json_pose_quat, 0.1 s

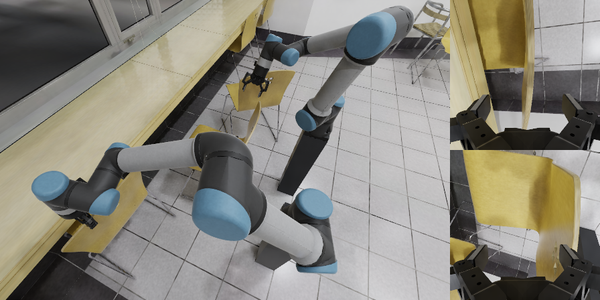R 417 -267 159, 18 40 -90, -96 -14 -26, 85. L 750 654 137, 24 8 -97, -97 11 -23, 85. Camera 171 672 887, 24 -55 -80, -92 -40 0
{"right": {"position": [0.417, -0.267, 0.159], "rotation": [0.219, -0.754, 0.617, 0.058], "gripper": 0.085}, "left": {"position": [0.750, 0.654, 0.137], "rotation": [0.118, -0.665, 0.735, -0.050], "gripper": 0.085}}

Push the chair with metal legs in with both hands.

{"right": {"position": [0.366, -0.271, 0.136], "rotation": [0.204, -0.758, 0.617, 0.061]}, "left": {"rotation": [0.118, -0.666, 0.735, -0.049]}}
